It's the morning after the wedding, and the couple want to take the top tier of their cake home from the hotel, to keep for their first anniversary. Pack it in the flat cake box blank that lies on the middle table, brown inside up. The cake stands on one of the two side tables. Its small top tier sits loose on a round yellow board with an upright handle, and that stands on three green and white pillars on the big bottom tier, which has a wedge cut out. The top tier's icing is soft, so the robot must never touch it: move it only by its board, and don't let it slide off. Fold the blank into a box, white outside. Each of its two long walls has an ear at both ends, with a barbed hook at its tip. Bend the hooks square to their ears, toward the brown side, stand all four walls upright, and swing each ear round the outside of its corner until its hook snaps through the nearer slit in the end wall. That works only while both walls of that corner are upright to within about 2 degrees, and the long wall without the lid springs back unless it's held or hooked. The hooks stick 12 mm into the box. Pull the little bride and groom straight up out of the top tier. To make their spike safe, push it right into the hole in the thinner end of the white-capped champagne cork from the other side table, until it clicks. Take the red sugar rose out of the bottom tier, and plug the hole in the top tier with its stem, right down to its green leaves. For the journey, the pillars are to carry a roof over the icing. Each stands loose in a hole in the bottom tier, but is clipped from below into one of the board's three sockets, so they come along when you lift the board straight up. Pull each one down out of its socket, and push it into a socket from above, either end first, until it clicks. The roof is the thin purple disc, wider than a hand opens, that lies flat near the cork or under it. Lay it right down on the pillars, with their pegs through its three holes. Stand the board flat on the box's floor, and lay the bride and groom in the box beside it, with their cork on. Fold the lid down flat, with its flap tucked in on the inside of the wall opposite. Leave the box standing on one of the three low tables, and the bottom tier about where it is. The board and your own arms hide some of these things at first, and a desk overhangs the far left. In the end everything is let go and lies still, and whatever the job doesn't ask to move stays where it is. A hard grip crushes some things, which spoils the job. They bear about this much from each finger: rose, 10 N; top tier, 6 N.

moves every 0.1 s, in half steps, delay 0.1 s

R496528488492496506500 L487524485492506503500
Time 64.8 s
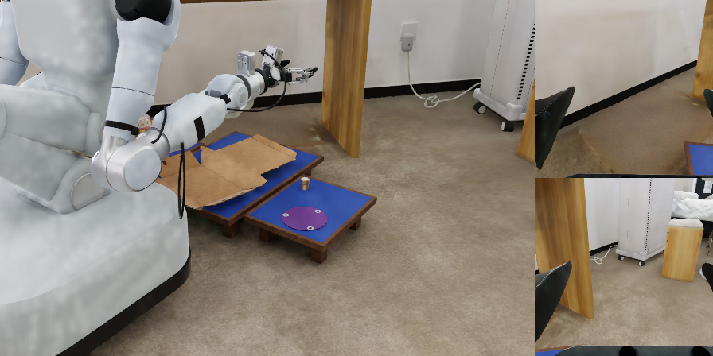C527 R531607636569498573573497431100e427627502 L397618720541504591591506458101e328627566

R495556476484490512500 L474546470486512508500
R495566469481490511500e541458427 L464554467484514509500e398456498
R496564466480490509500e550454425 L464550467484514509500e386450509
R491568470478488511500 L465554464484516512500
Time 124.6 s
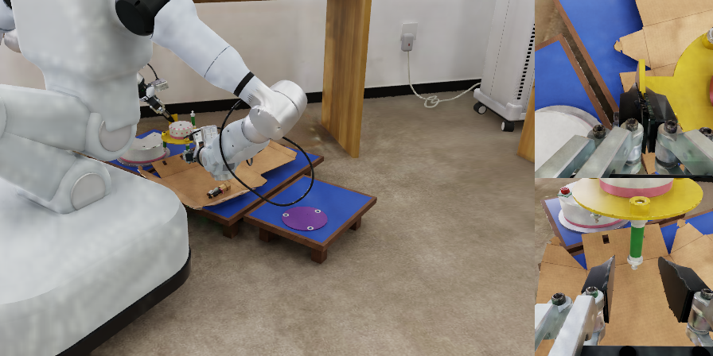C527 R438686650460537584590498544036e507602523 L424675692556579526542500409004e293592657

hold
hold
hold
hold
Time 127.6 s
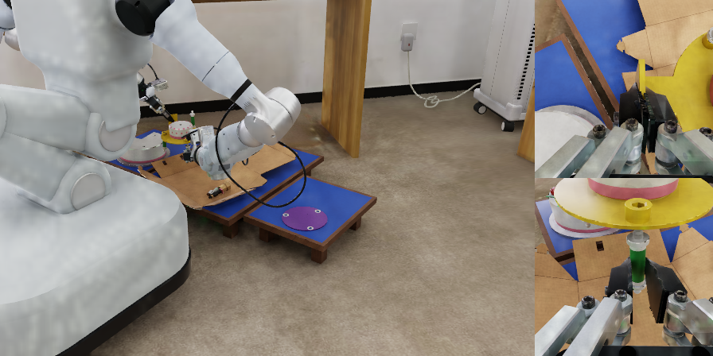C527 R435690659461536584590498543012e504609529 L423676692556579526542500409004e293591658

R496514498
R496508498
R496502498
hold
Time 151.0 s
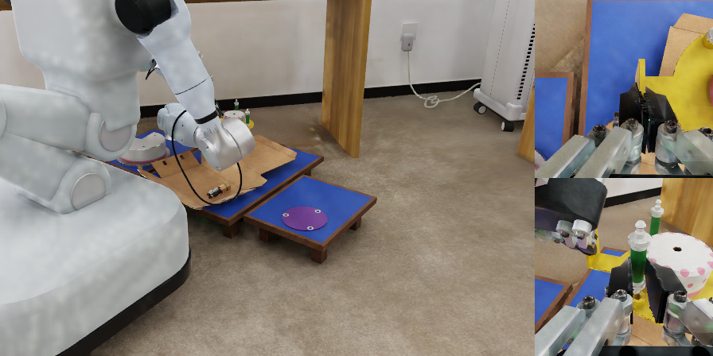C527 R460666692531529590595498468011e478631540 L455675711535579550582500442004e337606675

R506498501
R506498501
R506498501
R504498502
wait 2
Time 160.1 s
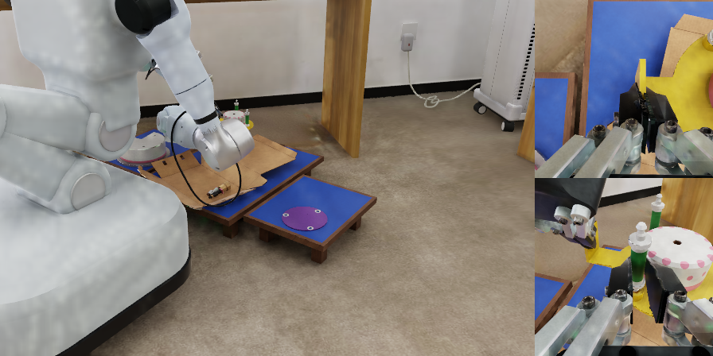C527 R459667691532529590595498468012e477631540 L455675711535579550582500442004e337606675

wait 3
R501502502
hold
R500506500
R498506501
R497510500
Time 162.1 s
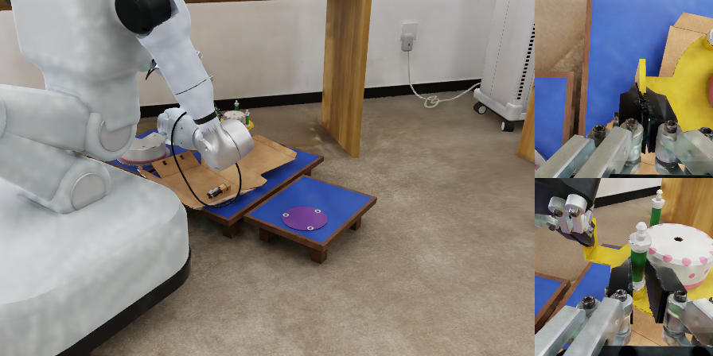C527 R460669692532528590594498467012e477631540 L455675711535579550582500442004e337606675

R498516497
R498518497
R497514500
R496510498
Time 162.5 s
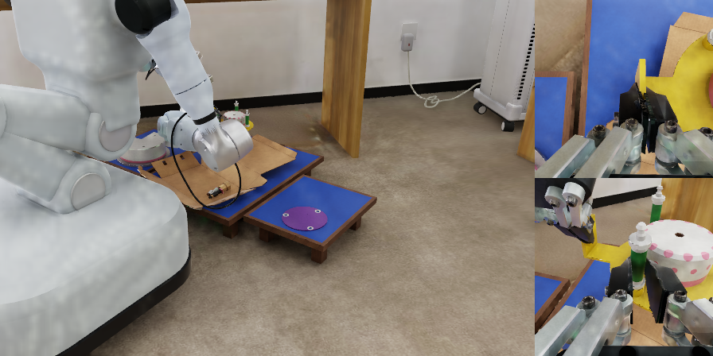C527 R460671692532528590594498467012e476631540 L455676711535579549582500442004e337606675

R498506497498500501514
R498506497498500501511
R499506498497500500509
hold
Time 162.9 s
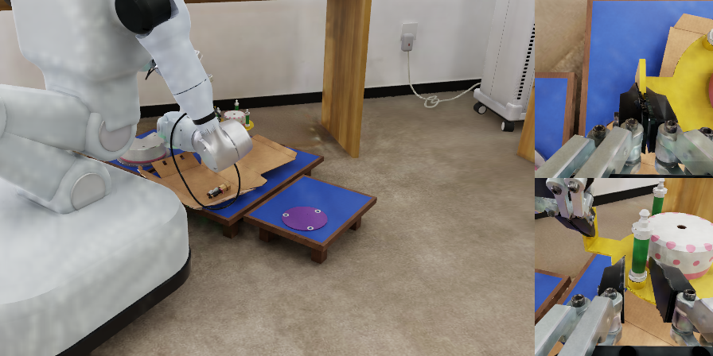C527 R459672691532529590595497467021e476631540 L455675711535579550582500442004e337606675

hold
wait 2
R492494474500500500507
R481490449500500500508
R472492432500500500513 Le500490507
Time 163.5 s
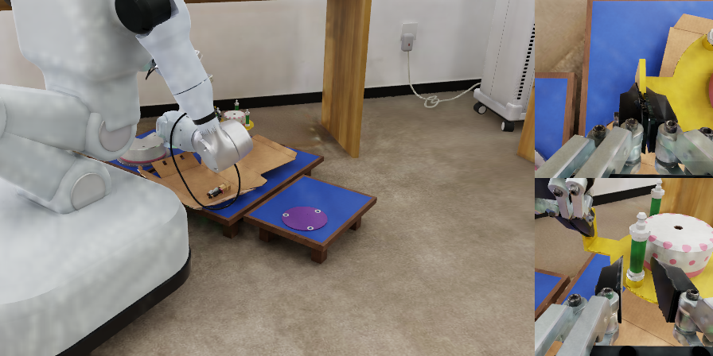C527 R458671687532529590594497467027e477631537 L455675711535579550582500442004e337606675

R471490428500500500510 Le500488510
R472488432500498503506
R488494430495498503500
R505498428492500503500e510476434
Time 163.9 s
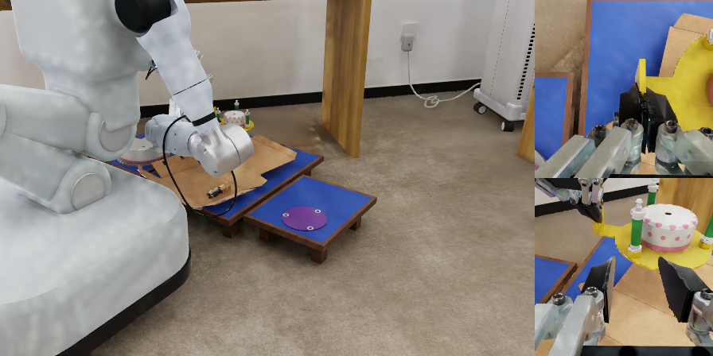C527 R454668674532530590595498467036e478628527 L455675711535579550582500442004e337605676

R509502440494500502500e507480444
R526512450491500504500 L484508477
R544520452486498505500 L469516453500502500497
R555520449485498503500 L461524437
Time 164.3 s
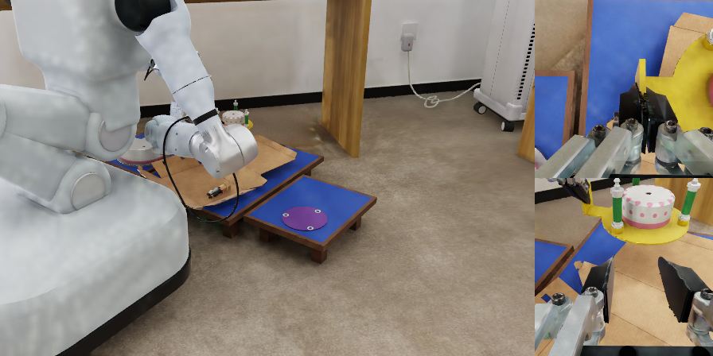C527 R458671663530538588595498468036e482623518 L452676708536579550582500442004e334605675

R555520449483500504500 L461524437500504500497
R553522450483500504500 L463520441500506500497
R553520450485500503500 L461522437
R555522449485498503500e527454459 L463520438
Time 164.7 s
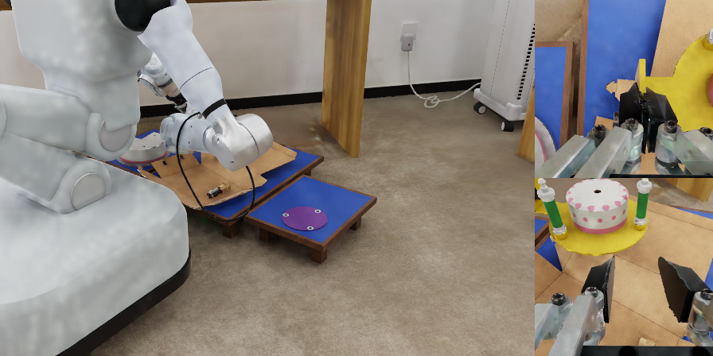C527 R469676653528548583595498469036e490614510 L445680696537579549580500440004e327606672

R555522449483498504500 L461520437498504501497
R558522447483500504500 L461522437
R555520449485500503500 L461524442
R555522449485500503500 L464526442500504500497
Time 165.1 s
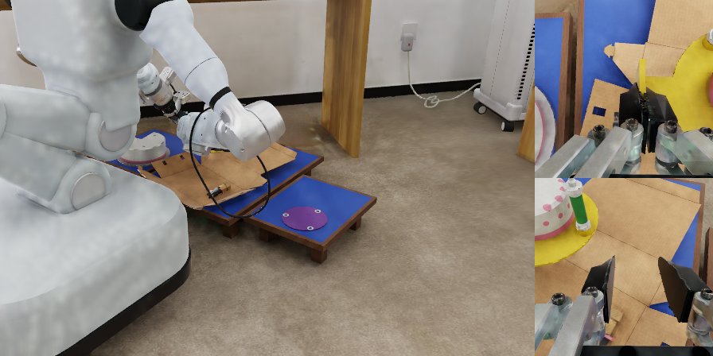C527 R479682643525559577595498470036e496604504 L437684685538579548579500439004e321606669

R555522449483498504500 L464526445
R555522449483498504500 L469532453e475512476
R557520450484500502500 L477538460497502500497e480514475
R557522450484500502500 L479542466
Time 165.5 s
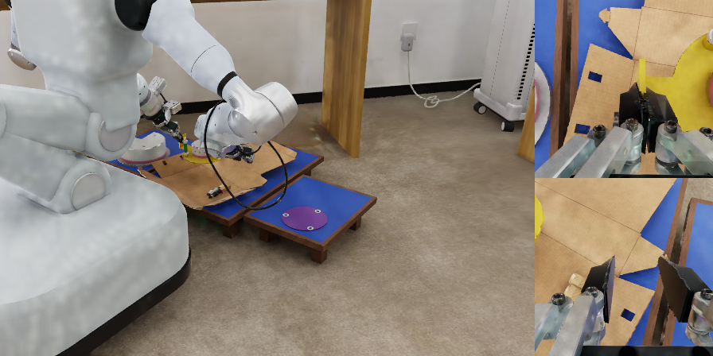C527 R488687632523568570596499470036e501594500 L432690676539579548578499437004e317608665

R557524450483498504500 L482548478
R557526450483498504500 L487556485
R560522453484500502500e511462488 L490558490
R556528455484500502500e506472488 L493538493
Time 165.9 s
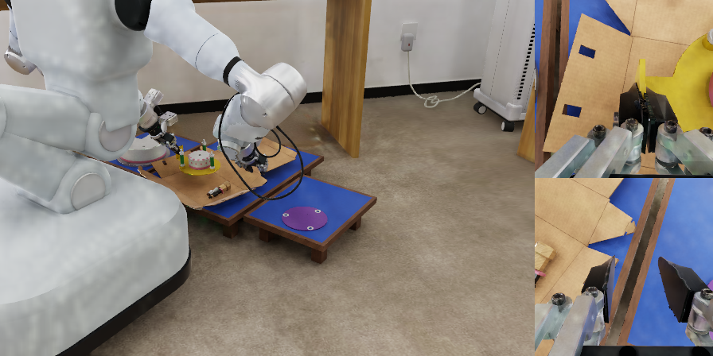C527 R498692622519576562596499472036e505585498 L430699673540579547578499437004e316610662

R553536453485500503500 L495516496
R546536458488500504500
R542542463488500504488
R540544470487500502488
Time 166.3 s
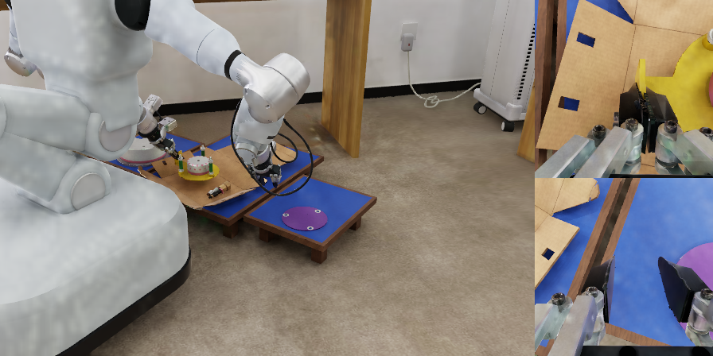C527 R506700614516582554596500472033e506582497 L429701673539579547578499437004e317611662

R538540473488500501492
R520522486
R514522488496500501489
R507526490497500502489
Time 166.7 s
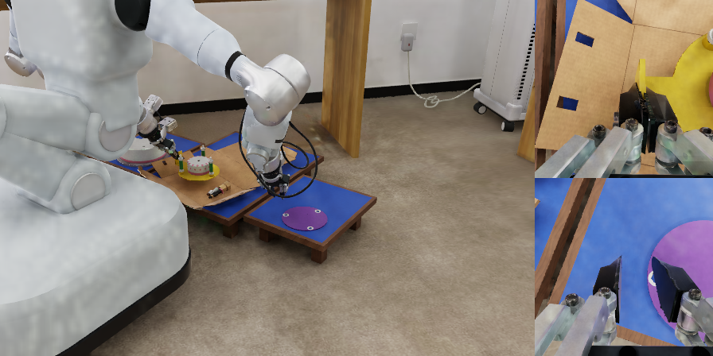C527 R511706610515585550596499472022e506583498 L429701673539579547578499437004e317611662

R512526489497500502493
R510522490
R510516493497500500500
R505514494
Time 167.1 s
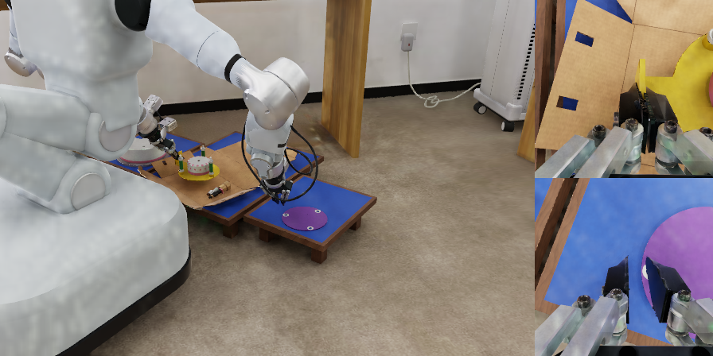C527 R513711608515587548596499472015e506585499 L429701673539579547578499437004e317611662

R505512497496498501500
R505514494
R508512497
R505510497
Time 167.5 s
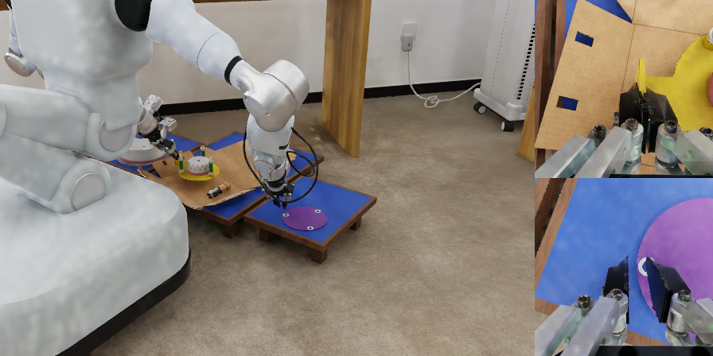C527 R514713607514588546596499473015e505586499 L429701673539579547578499437004e317611662

hold
hold
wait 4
L500520500
L500542500
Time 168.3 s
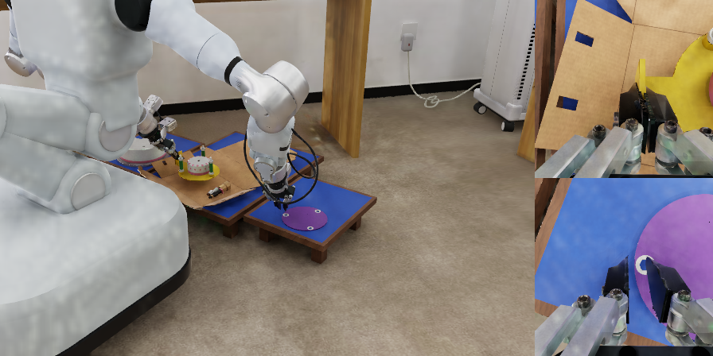C527 R514714607514588546596499473015e505586499 L430702673540579547578499437004e317612661

L493552500
L491550501
L494536502
L496526501
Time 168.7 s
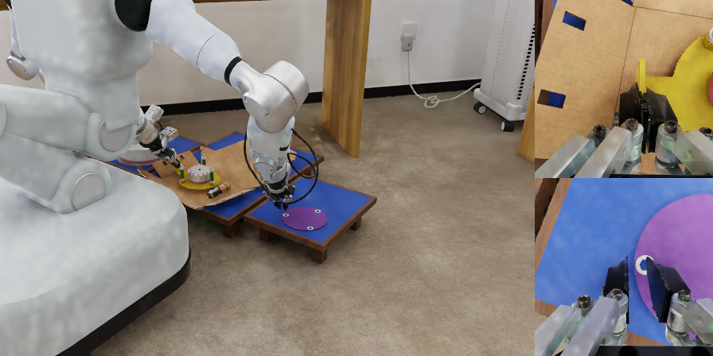C527 R514714607514588546596499473015e505586499 L429711673539579547578499437004e319614660

L497514500500498503514
L499506498500498503510
L497504500501500502508
L492504503
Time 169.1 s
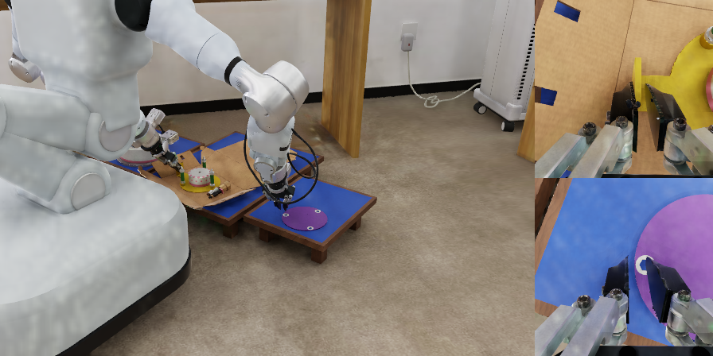C527 R514714607514588546596499473015e505586499 L430712672539579548578499437013e320615659

L491504501
L493504500
L494504499498500501513
L496502501498500501513
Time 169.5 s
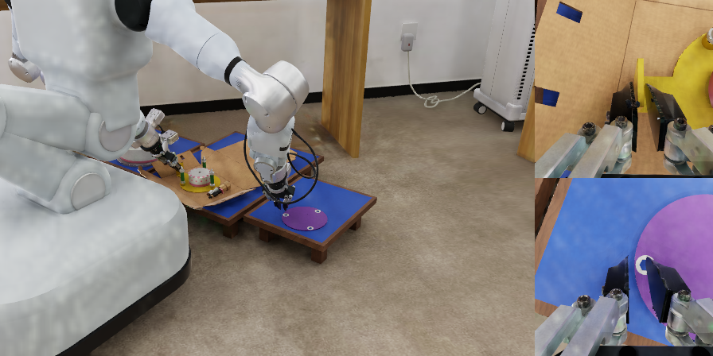C527 R514714607514588546596499473015e505586499 L429713672539579548578499437016e320615659

L498500501500500500509
hold
hold
hold
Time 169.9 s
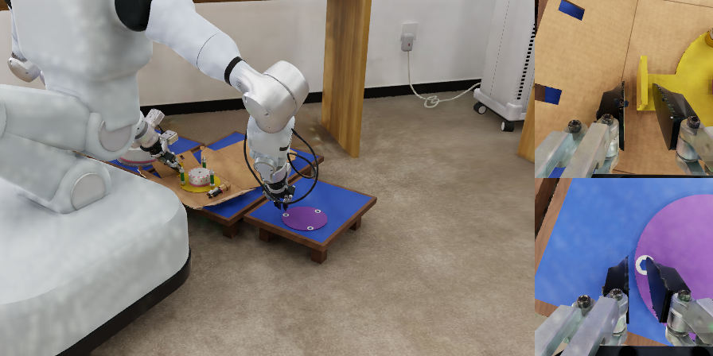C527 R514714607514588546596499473015e505586499 L429713673539579548578500437025e319614660

hold
L500468500
L499438498
L498408494
L496398488e470480502
L479410498499492498500e464482494
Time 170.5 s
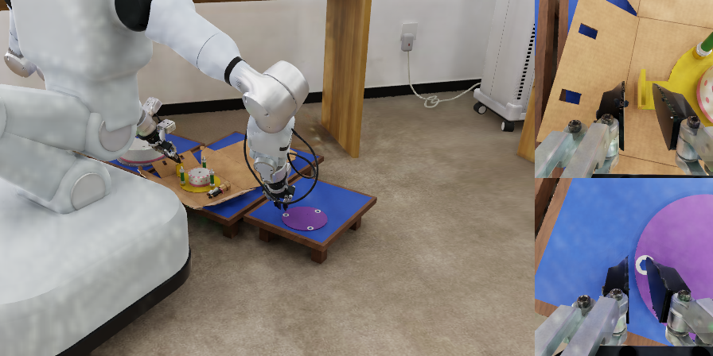C527 R514714607514588546596499473015e505586499 L427698672538579548578500438025e315611661

L460430509497484500500
L446458521497478500500
L442474529499476498500
L445486526498478501500
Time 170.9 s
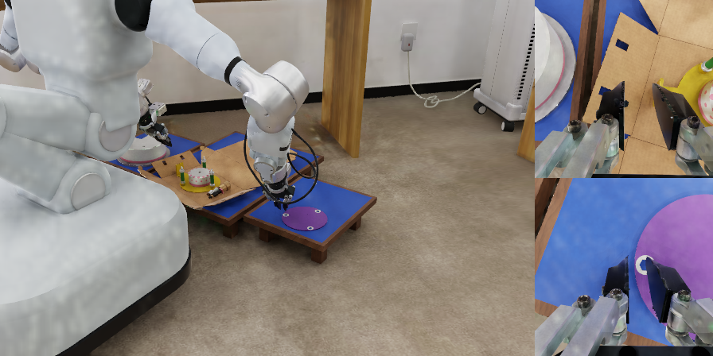C527 R514714607514588546596499473015e505586499 L417688676531580552586499450025e308606660

L445488529498478501500
L443486533500476500500
L443488530500476500500e472486488
L446488528498476501500e474486487
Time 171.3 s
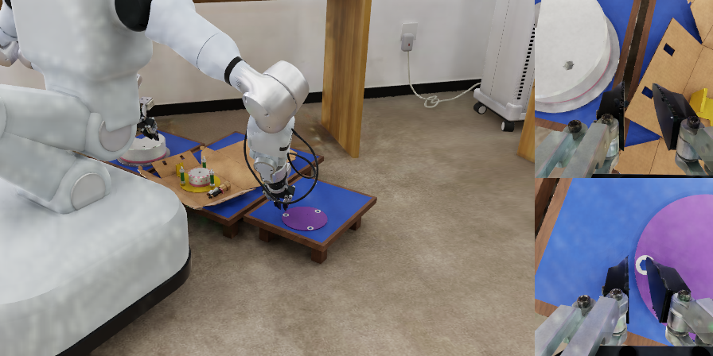C527 R514714607514588546596499473015e505586499 L405686682522580556594499465025e303602659

L439486531498474501500
L444486532500478500500
L443492530498478501500
L441496532498476501500
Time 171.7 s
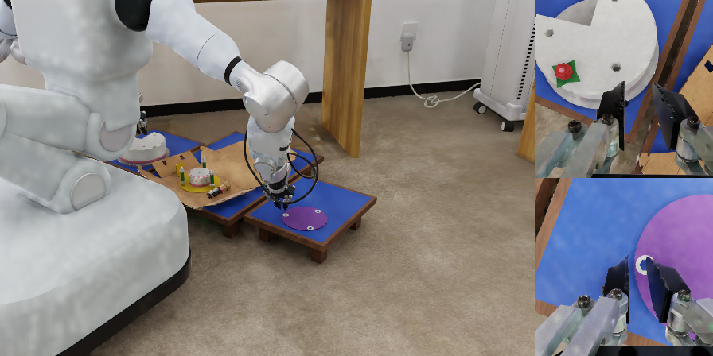C527 R514714607514588546596499473015e505586499 L393684688511581557598499481025e298598658

L447496533500478500500
L468498518498488501500
L473504514498490501515
L473506517500490500515
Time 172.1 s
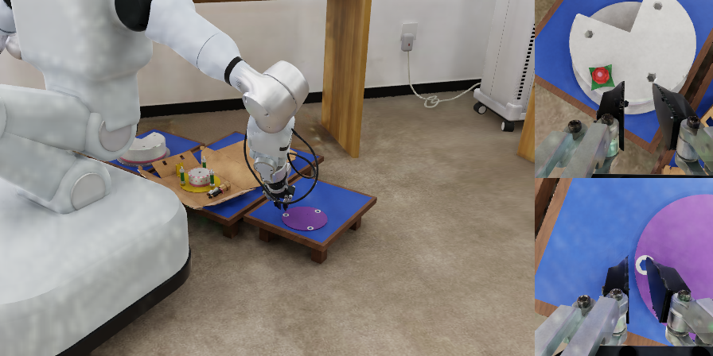C527 R514714607514588546596499473015e505586499 L385684693505582557600499493029e296595658

L471508518501490502511
L475506513500490500500
L480506509498492501500
L483504510500494503500
